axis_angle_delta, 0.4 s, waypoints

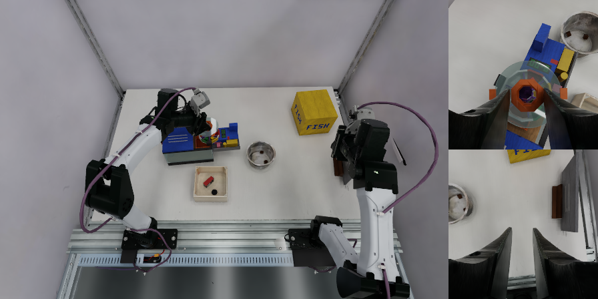R 238 -337 288, 82 -10 -56, -13 -99 0, 23. L 385 97 212, 44 -77 -47, -87 -50 0, 38. Camera -177 15 966, 51 2 -86, 0 -100 -2

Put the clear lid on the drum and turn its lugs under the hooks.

right gripper: 2.4
left position: 0.1 0.2 -1.0; rotation: 0.17 -0.09 0.98 0.3; gripper: 0.0
